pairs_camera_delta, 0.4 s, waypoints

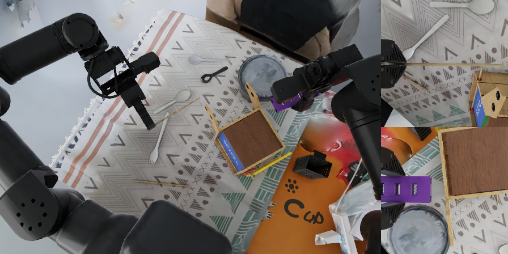R 301 -85 865, 1 22 98, -37 -90 21, 44. L -124 -7 895, 28 63 73, 46 58 -67, 4. Camera 1035, 0 -21 -98

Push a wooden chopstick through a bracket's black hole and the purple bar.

R: position x=-92 y=-12 z=-32 rotation rx=+0.6 ry=-0.4 rz=-4.4 grip=-44 | L: position x=-14 y=+57 z=-30 rotation rx=-20.0 ry=+13.5 rz=-0.5 grip=-4
